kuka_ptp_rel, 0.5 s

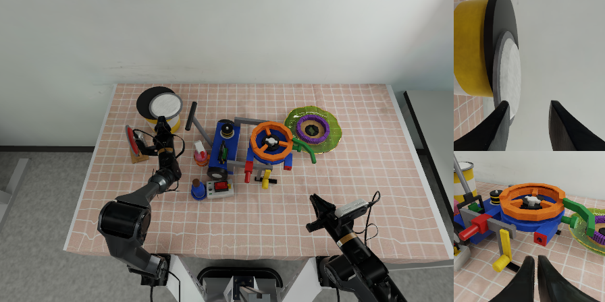R joints 29 15 -14 -15 18 16, 182 -213 215, 88 39 -27, 40 -91 0, 3. L joints -11 98 -45 -34 -49 -68, 473 290 202, 97 21 -8, 9 -2 100, 31. Camera -42 36 947, 47 2 -88, 1 -100 -2

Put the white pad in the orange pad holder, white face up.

R: GRIP(3.4)
L: PTP_REL {A1 -0.01, A2 3.41, A3 1.27, A4 2.26, A5 -5.07, A6 -4.80}
L: GRIP(29.6)
